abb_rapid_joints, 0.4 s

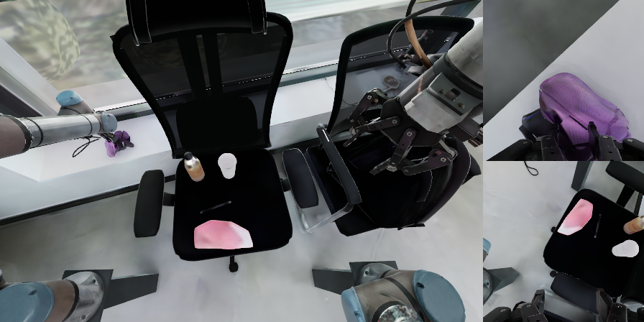R joints 102 -112 87 -66 -79 69, 258 -259 643, -2 17 -98, 83 56 8, 61. L joints 91 -42 88 -136 -89 29, 686 648 76, 0 0 -100, 46 89 0, 36. Camera 88 -30 950, 47 -2 -88, -3 -100 0
T_ROB_R: MoveAbsJ [102.3,-111.7,86.8,-66.2,-79.5,68.9], vmax, fine, tool0;
T_ROB_R: g_MoveTo 61.1;
T_ROB_L: MoveAbsJ [91.3,-41.7,87.6,-135.6,-89.5,28.9], vmax, fine, tool0;
T_ROB_L: g_MoveTo 36.2;

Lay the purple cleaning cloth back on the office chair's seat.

T_ROB_R: g_MoveTo 61.0;
T_ROB_L: MoveAbsJ [88.9,-55.6,93.8,-127.8,-89.6,14.2], vmax, fine, tool0;
T_ROB_L: g_MoveTo 0.3;
